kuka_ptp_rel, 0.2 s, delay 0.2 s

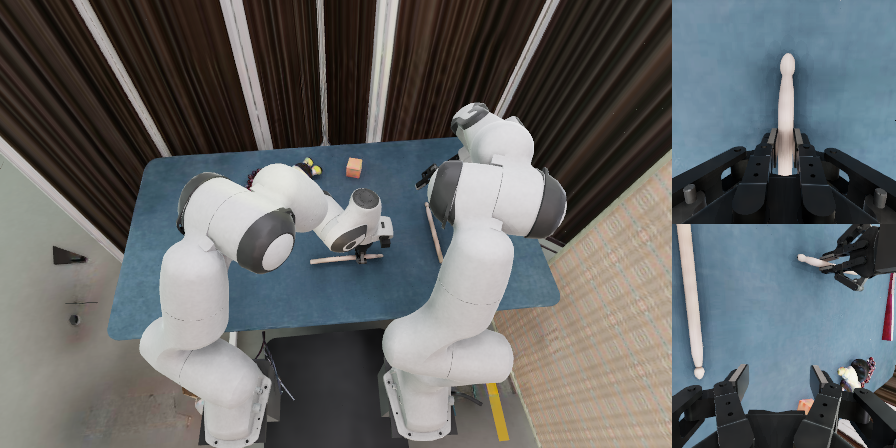R joints -10 23 -13 -112 42 108 86, 544 -338 155, -3 63 -78, -3 78 63, 58. L joints -29 25 -13 -132 14 155 -12, 376 -114 32, 1 1 -100, -100 -5 -1, 14. Camera -169 -24 1135, 52 -1 -86, -4 -100 -1

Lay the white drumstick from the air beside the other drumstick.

R: GRIP(58.2)
L: PTP_REL {A1 0.22, A2 -1.64, A3 0.32, A4 0.54, A5 -4.20, A6 -0.70, A7 -2.80}
L: GRIP(0.1)
